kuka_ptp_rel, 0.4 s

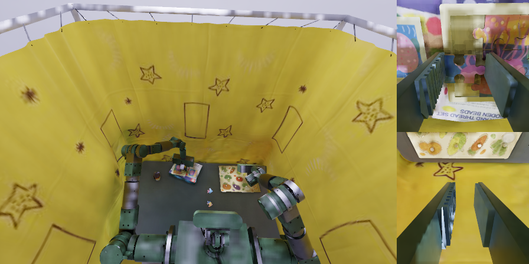R joints 68 120 -75 -118 0 4 32, 485 -260 229, 64 0 -77, 0 100 -1, 18. L joints -35 90 66 -78 25 -53 -20, 550 171 62, 0 0 -100, 18 98 0, 38. Camera -117 74 1147, 70 0 -71, 2 -100 3

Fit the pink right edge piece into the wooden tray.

R: GRIP(17.3)
L: PTP_REL {A1 0.30, A2 -0.28, A3 -0.06, A4 0.10, A5 0.36, A6 -0.15, A7 -0.27}
L: GRIP(33.2)
